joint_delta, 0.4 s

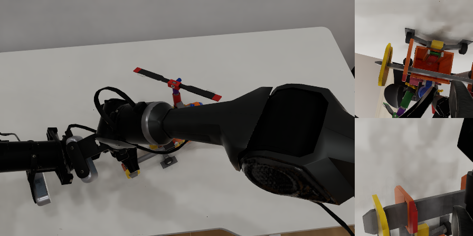R joints 56 144 -104 -24 37 -38, 336 112 107, 35 12 -93, 87 33 37, 13. L joints 9 139 -52 -92 58 -19, 326 174 92, 21 -84 -50, 91 36 -21, 11. Camera 19 24 718, 51 -6 -86, -11 -99 0

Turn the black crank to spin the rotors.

R500500500500500500491 L500512503504508504489
